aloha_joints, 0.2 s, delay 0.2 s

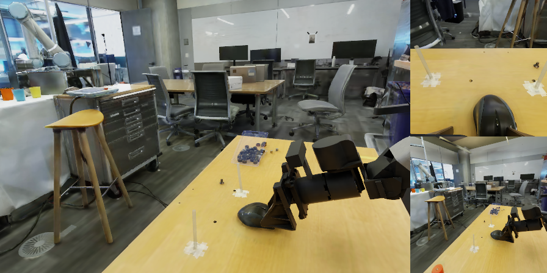R joints 1 123 70 29 0 0, 564 10 43, 92 2 -40, 2 -100 0, 74. Camera 469 504 406, 44 -84 -32, -89 -45 -4
[0.018, 2.142, 1.220, 0.513, -0.001, -0.004, 1.00]

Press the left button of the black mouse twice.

[0.017, 2.144, 1.200, 0.721, -0.001, -0.006, 1.00]
